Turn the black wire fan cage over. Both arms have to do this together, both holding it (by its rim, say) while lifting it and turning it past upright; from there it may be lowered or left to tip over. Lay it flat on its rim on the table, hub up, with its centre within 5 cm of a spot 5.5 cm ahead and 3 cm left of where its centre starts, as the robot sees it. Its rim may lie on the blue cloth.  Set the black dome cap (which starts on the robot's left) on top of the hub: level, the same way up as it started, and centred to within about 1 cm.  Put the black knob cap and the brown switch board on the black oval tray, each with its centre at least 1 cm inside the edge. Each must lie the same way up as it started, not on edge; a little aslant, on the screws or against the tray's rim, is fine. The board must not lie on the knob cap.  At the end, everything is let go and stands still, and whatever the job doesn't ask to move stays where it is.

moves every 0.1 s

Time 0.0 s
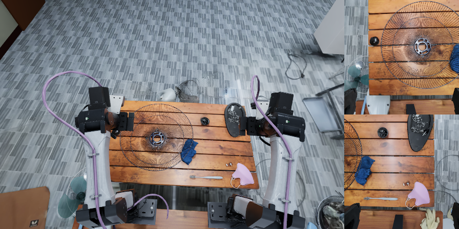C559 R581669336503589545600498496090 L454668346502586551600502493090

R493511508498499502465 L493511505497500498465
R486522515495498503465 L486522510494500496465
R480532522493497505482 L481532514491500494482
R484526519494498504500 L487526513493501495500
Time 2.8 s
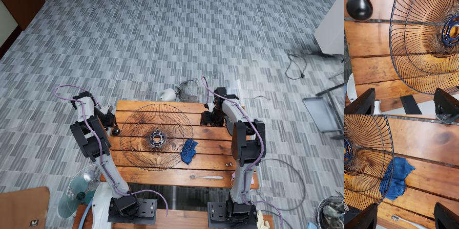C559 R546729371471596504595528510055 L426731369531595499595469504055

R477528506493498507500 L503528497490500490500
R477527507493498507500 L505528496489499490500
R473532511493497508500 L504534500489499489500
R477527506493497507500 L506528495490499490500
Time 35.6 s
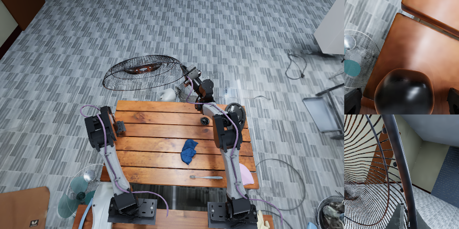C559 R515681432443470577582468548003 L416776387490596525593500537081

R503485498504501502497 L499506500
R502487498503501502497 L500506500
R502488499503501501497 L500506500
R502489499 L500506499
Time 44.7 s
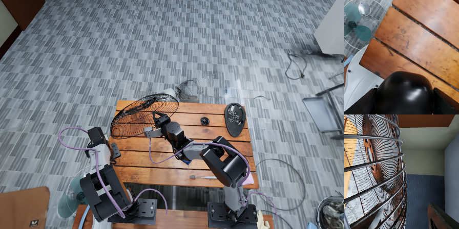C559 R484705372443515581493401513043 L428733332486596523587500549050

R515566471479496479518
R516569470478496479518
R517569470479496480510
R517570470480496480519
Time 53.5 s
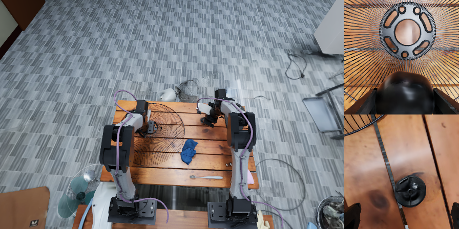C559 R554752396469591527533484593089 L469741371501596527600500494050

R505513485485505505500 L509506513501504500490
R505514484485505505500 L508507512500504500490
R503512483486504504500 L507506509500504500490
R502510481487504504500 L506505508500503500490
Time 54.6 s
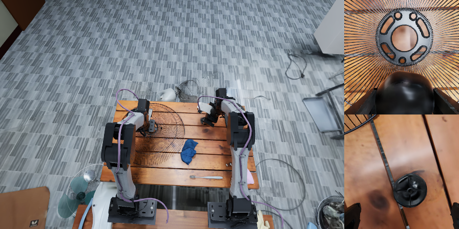C559 R555754397468592524536489593089 L470742374502596527600500492050

R502507482490502503500 L505504505
R502508482490502503500 L505504505
R502508482490502503500 L505503504
R502507482490502503500 L503501503
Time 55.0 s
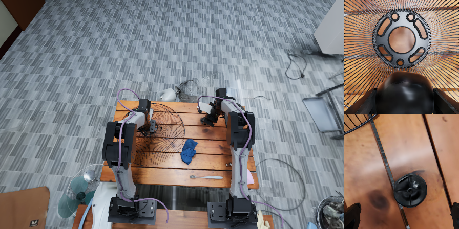C559 R555754397468592524536489593089 L471743374502596526600500490050

R502507482490502503500 L501500502
R502508482490502503500 L500499502
R502508482490502503500
R502507482490502503500
R502507482490502503500
R502508482490502503500
R502507482490502503500
R502507482490502503500
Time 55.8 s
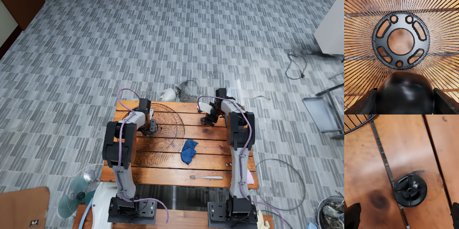C559 R555754397468592524536489593089 L471743375502596527599500490050

R502507482490502503500
R502508482490502503500
R502507482490502503500
R501507483490502503500
R501507484491502503500
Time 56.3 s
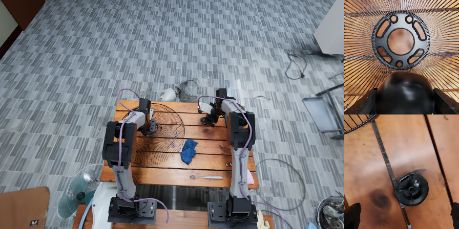C559 R556754396468592523536490593089 L471743375502596527599500490050

R500507485491502503500
R501507485491502503500
R501507485491502503500
R501521491491502502500 L499509509
R501535497492502502500 L498517517
R501539498492501502500 L498519519
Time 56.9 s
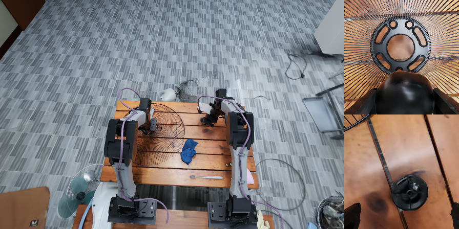C559 R555759398467592522537491593089 L471746378502596526599500490050

R501543496492501502500 L499521518
R501537497493501502500 L498518517
R501530500495501502500 L497517517
R501524499495501502500 L497514513
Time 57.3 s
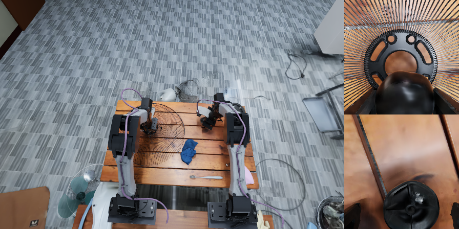C559 R555770399467592520537493593089 L472753383503597526599500489050

R501515495495501502500 L497513510
R501508492495501502500 L498511509
R501504491495501502500 L498511509
R501504490494501502500 L497510507
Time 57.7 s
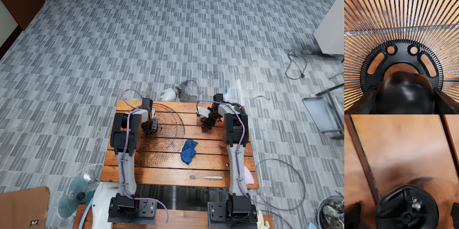C559 R556772400467592521537492593089 L472757385503596526599500489050

R501504489494501502500 L497509506
R501504489494501502500 L497508505
R501504489494501502500 L498508505
R501504489494501502500 L498509504
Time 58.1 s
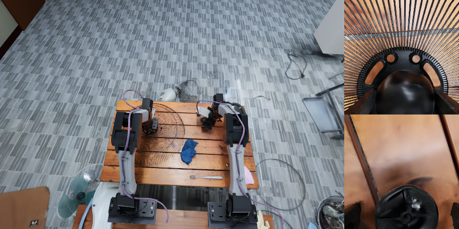C559 R555772400467592521537492593089 L472759387503596526599500489050

R501504489494501502500 L498506503
R501504489494501502500 L498504501
R500504491495501502500 L498501501
R500503494496501501500 L498500501
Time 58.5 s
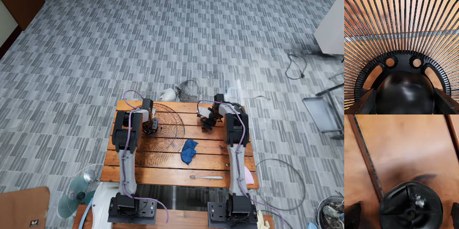C559 R556772399466592519537495593089 L472760388503596527599500489050

R499503495497501501500 L497500500
R499502496 L497501500
R499502496 L497501500
R499503496 L498501500
R499503496 L497501500
R499503496 L497501499
R499503496 L497501499
R499503496 L497501499
R500502496 L497501499
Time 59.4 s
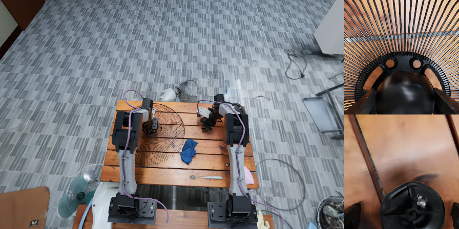C559 R556773399466592518538496592089 L472760388503596527599500489050

R500502497 L497501499
R500501498 L498501499
L499501499
hold
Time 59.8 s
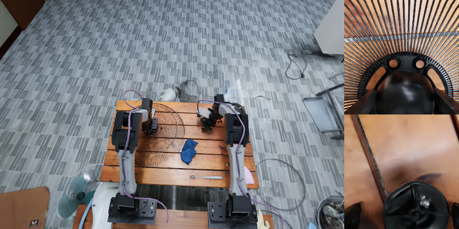C559 R556773398466592517538497592089 L471760388503596527599500489050

hold
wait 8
R501500502500500500460 L500501499500500500525
R501500505500500500460 L500501499500500500525
R501500505500500500460 L500501499500500500522
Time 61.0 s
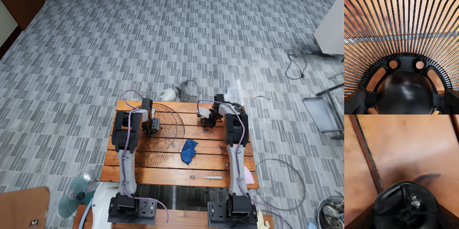C559 R556773399465592517538497592052 L471760388503596527599500490074

R501500502500500500460 L500501498
R501477499500500500460 L500486498
R501454499500500499460 L500471497
R511440495500503499490 L500454498
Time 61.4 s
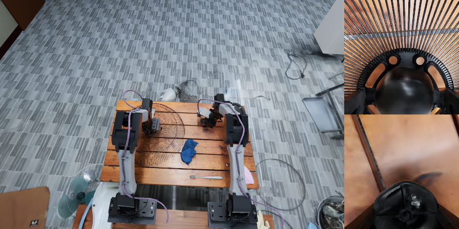C559 R556773398465593515538500592052 L471760387502597526599500489074

R521426496502507499490 L500437502
R534433495504510499490 L501433505504500500500
R542450493504511499490 L500440502504500500500
R540470490503510499490 L500456495
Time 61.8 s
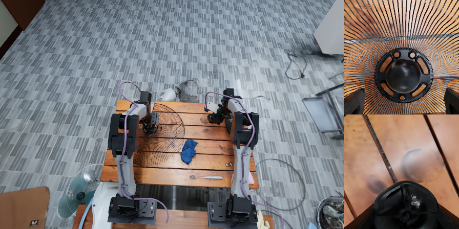C559 R566756395467593518548500588052 L471745388503596527599500489074

R539486488502509499490 L499465487
R537491489503508498490 L499466485
R535487494505507498490 L498464486
R538485499507507498490 L498465482
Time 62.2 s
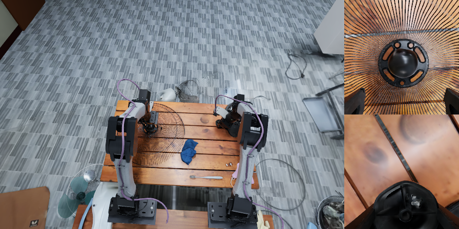C559 R578760388468593516556505582052 L471738385503596527599500489074

R540486502508507497490 L498470477
R537489503508506497490 L498475475
R536496503507506497490 L498477474
R534500504506506497490 L498477475
